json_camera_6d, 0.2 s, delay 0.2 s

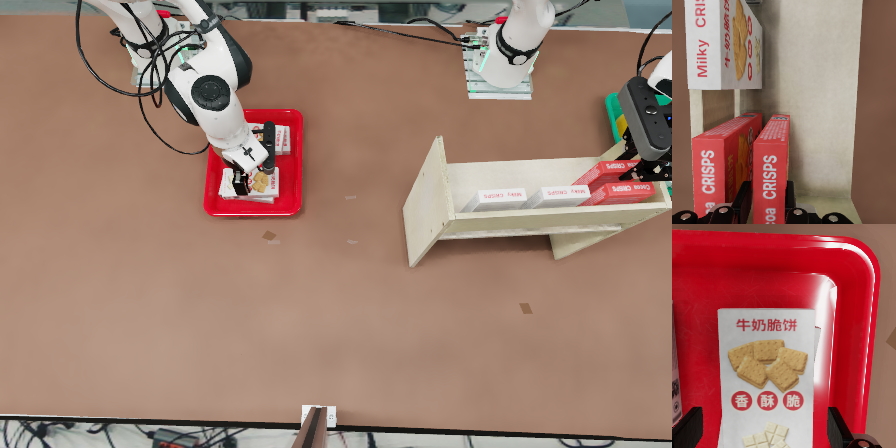R -232 -125 1053, -1 32 95, 4 95 -32, 89. L 510 -99 709, -1 37 93, -7 -93 37, 29. Camera 1045, 1 -32 -95
{"right": {"position": [-0.232, -0.125, 1.053], "rotation": [0.999, -0.030, 0.026, 0.037, 0.948, -0.316], "gripper": 0.089}, "left": {"position": [0.510, -0.099, 0.709], "rotation": [-0.998, 0.055, -0.038, -0.065, -0.926, 0.371], "gripper": 0.029}}

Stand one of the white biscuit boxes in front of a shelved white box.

{"right": {"position": [-0.230, -0.116, 1.085], "rotation": [0.999, -0.036, 0.010, 0.037, 0.946, -0.322], "gripper": 0.089}, "left": {"position": [0.510, -0.111, 0.676], "rotation": [-0.998, 0.055, -0.038, -0.065, -0.931, 0.358], "gripper": 0.029}}
